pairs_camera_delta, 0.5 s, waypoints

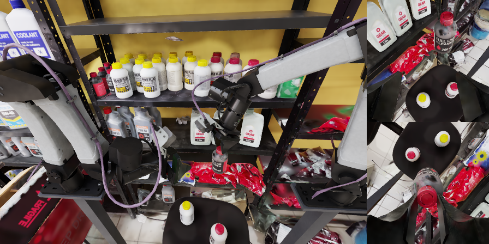R 132 92 597, -41 85 33, -46 -51 72, 28. L -9 120 555, 81 -22 55, 58 50 -64, 81. Camera 375, -4 -80 -59

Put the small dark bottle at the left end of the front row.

R: position x=-23 y=-40 z=-44 rotation rx=-1.9 ry=-6.7 rz=-2.0 grip=-28 | L: position x=+45 y=+1 z=-1 rotation rx=+1.3 ry=+2.7 rz=-4.0 grip=-1
